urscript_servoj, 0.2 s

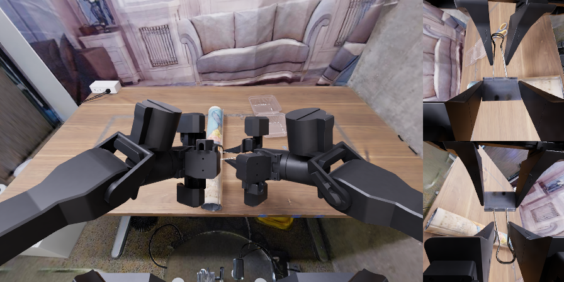R joints 30 64 39 -3 -23 -70, 275 -18 201, 51 74 -44, 65 0 76, 17. L joints -35 64 47 -19 8 67, 273 30 206, 58 -57 -58, -70 1 -71, 47. Camera 6 22 541, 69 1 -73, 0 -100 -1
servoj([0.5172, 1.1241, 0.6873, -0.0586, -0.3975, -1.2238]) # right
rq_move(205) # right
servoj([-0.6145, 1.1198, 0.8268, -0.3344, 0.1350, 1.1649]) # left
rq_move(117) # left

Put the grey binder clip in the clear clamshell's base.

servoj([0.5155, 1.1249, 0.6893, -0.0571, -0.3980, -1.2229]) # right
rq_move(255) # right
servoj([-0.6145, 1.1202, 0.8267, -0.3340, 0.1376, 1.1665]) # left
rq_move(43) # left
